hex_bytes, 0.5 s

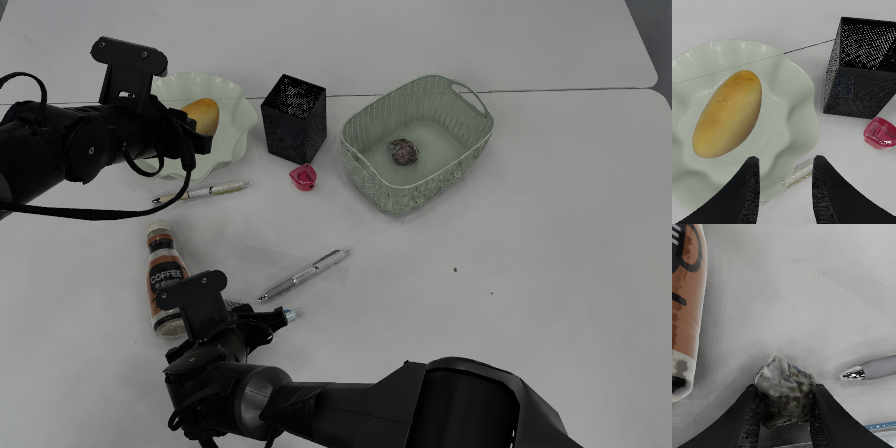R -133 674 256, -6 78 62, 94 -17 31, 24. L -194 510 441, 19 71 68, 96 1 -28, 25. Camera 695, 0 86 51, 100 0 0

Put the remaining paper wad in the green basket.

8FB90F6CD7D47C0868DF7800800800800800800C30
